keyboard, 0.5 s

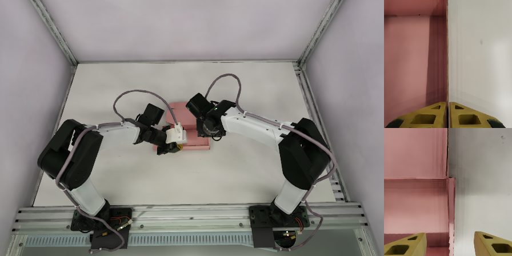R 65 766 419, 0 93 36, 100 -1 2, 36. L -49 815 372, 69 72 1, 2 -1 -100, 1. Camera 852, 0 87 49, 100 0 0

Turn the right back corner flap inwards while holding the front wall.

R> a3 r13 w1 q1 L> a1 f1 s3 k1 z29
